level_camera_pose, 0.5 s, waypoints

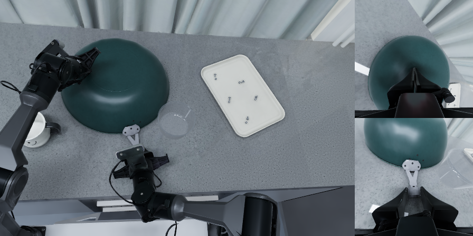R 15 822 240, -11 66 75, 94 -19 30, 30. L -162 735 467, 13 83 54, 67 -48 57, 0. Camera 847, 15 90 40, 99 -16 0
R504705310489566575594481530030 L459684367513583554567452557000

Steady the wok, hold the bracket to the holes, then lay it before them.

R506702315494560580592473528000 L460691365512587548568458560000
